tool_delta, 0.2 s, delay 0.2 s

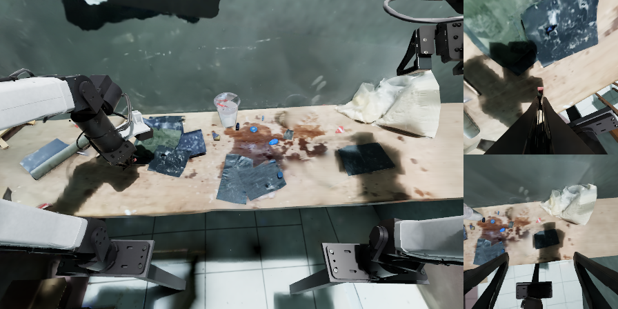R 358 239 356, 2 87 49, 100 0 -4, 98. L -304 483 324, 0 100 2, 76 1 -64, 8. Camera 559, -3 81 58, 100 3 0

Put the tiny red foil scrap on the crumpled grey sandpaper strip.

L584603507498497558494
